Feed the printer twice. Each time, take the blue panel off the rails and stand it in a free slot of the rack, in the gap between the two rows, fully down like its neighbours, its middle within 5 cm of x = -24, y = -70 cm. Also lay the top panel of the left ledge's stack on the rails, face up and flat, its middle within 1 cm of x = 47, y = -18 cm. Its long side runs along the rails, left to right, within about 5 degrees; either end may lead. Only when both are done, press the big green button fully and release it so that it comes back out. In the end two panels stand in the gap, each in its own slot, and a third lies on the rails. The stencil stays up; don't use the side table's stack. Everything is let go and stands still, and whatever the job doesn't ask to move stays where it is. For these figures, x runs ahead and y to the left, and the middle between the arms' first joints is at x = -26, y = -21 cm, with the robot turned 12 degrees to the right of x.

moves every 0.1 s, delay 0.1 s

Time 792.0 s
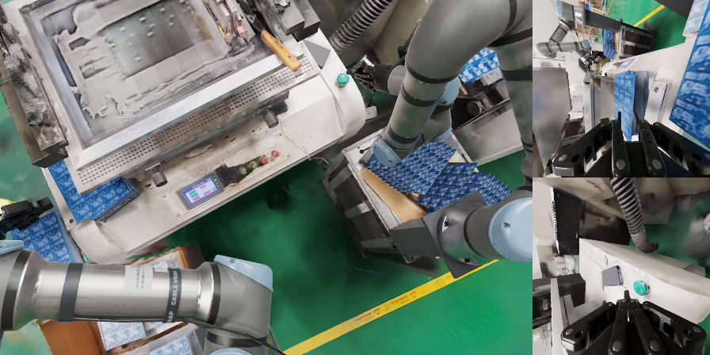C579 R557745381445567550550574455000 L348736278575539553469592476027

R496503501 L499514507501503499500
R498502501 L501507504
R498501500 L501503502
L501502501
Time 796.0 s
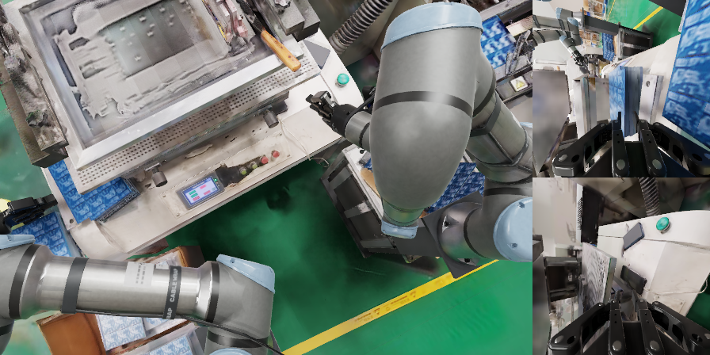C579 R522718344447559561545581462026 L348741281578537551469593479027

R390459469512497516500
R386468473512497518500
R383481481508498514500 L502500501
R382493489504499510500 L505501502
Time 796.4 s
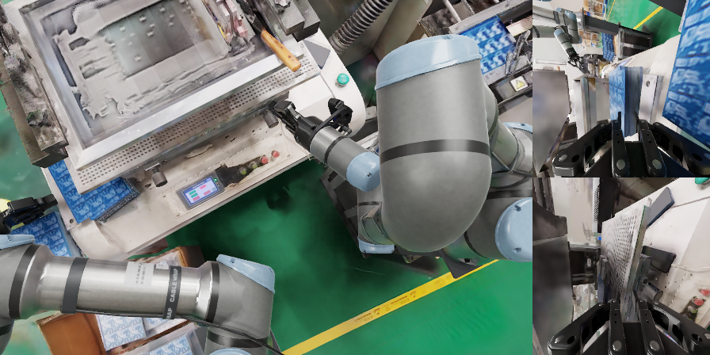C579 R496708335438546564535589470026 L348741281578537551469593479027

R386501506498500503500 L512501506
R390505520494501498500 L518500511
R410507530493501496500 L523499515
R429507536494501496500 L526499517
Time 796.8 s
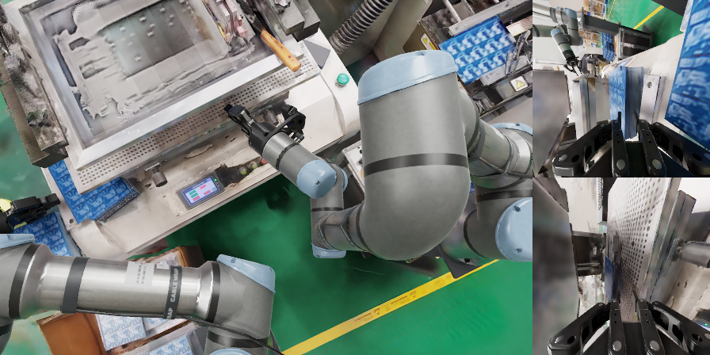C579 R469707334436542564531591471026 L350741282578537551469593479027

R454505529496501497500 L521499514
R473503521498500498500 L515499510
R487502513 L509499506
R494501507 L505499504
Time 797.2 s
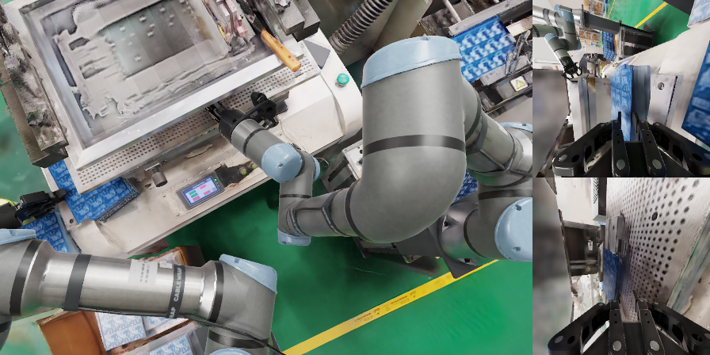C579 R455709340437546563533589467026 L355741285578537551469593479027

R498501504 L502499502
R499501502
R500500502
L498500499
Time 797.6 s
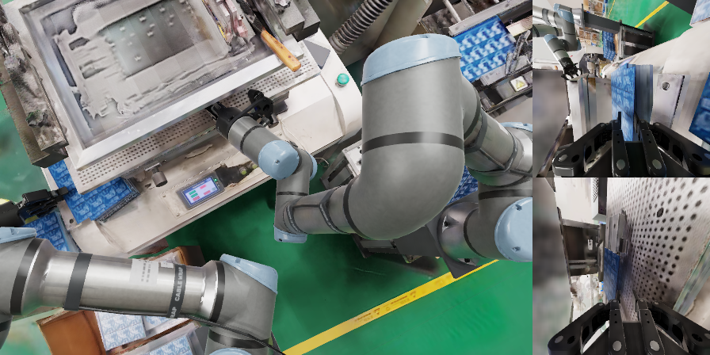C579 R454709341437547562533588467026 L356741286578537551469593479027

L498500499
L498500499
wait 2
L500502499
L501502499
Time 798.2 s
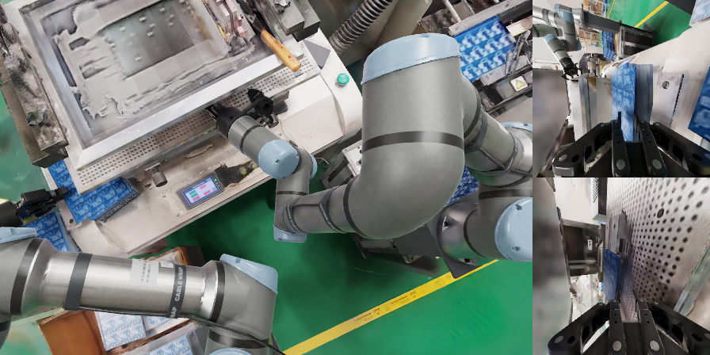C579 R454709341438547562534588467026 L355741286577537551469593479027

hold
hold
hold
hold
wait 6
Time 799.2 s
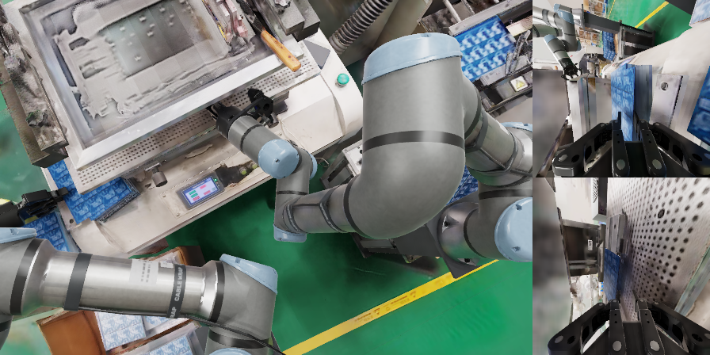C579 R454709342437547562534588467026 L356741286578537551469593479027

L499495500501500499474
L499491499502500498474
R492501508 L499488499502500497474
R484502516 L498486499503500496490
